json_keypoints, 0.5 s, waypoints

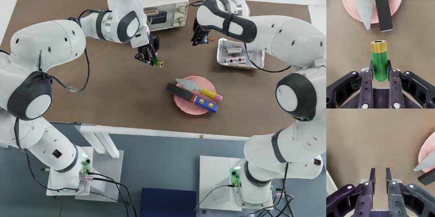R 513 -110 142, -3 26 -96, -96 -27 -4, 18. L 403 67 137, -14 -28 -95, -83 55 -4, 27. Camera -223 -1 1111, 38 1 -92, 7 -100 2
{"right": {"points": [517.2, -141.1, 258.3, 531.9, -104.7, 143.3, 494.9, -115.0, 141.7]}, "left": {"points": [419.5, 101.1, 250.4, 383.5, 80.1, 135.5, 422.3, 54.4, 137.5]}}

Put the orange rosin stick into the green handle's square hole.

{"right": {"points": [586.8, -171.2, 215.6, 602.6, -148.2, 97.3, 566.2, -162.2, 96.1]}, "left": {"points": [426.1, 99.9, 245.8, 400.2, 76.7, 130.5, 416.9, 65.2, 130.8]}}
